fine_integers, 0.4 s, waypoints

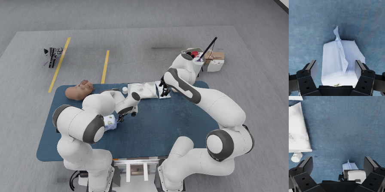R 452 -180 357, -1 34 -94, -100 -5 0, 81. L 368 144 118, -1 46 -89, -100 -6 -2, 60. Camera -199 -46 1258, 56 -1 -83, -1 -100 1
45246,-17966,35720,-20809,19847,3640,8060,36845,14372,11849,-20108,18888,4703,6004

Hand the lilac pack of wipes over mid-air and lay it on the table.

45244,-17968,35762,-20793,19902,3673,8064,36232,13056,20618,-19931,19074,5006,8454
